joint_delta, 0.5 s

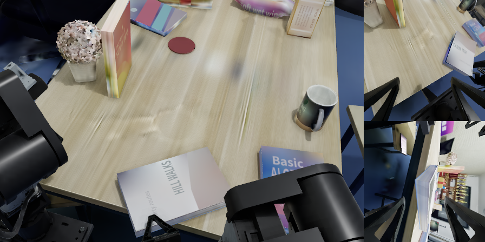R joints 115 102 20 14 69 -26, 48 16 25, 79 52 -32, 25 21 95, 78. L joints 62 61 42 -83 41 87, 145 289 137, 51 -45 -73, -41 -88 24, 98. Camera -230 -61 696, 66 12 -75, 26 -96 8

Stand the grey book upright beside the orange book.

R503510514504514510500 L505504499500526506501
